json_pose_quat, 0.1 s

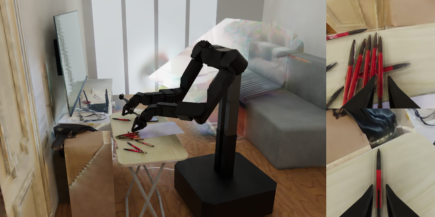R 579 -242 52, 53 -36 -77, -57 -82 0, 19. L 581 25 42, 65 -17 -74, -27 -96 -1, 20. Camera 988 1685 803, -32 -88 -34, -94 34 0
{"right": {"position": [0.579, -0.242, 0.052], "rotation": [0.101, 0.898, -0.279, 0.325], "gripper": 0.019}, "left": {"position": [0.581, 0.025, 0.042], "rotation": [0.046, 0.924, -0.126, 0.359], "gripper": 0.020}}

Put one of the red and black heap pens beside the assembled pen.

{"right": {"position": [0.563, -0.270, 0.074], "rotation": [0.108, 0.893, -0.281, 0.336], "gripper": 0.020}, "left": {"rotation": [0.053, 0.925, -0.123, 0.356], "gripper": 0.022}}
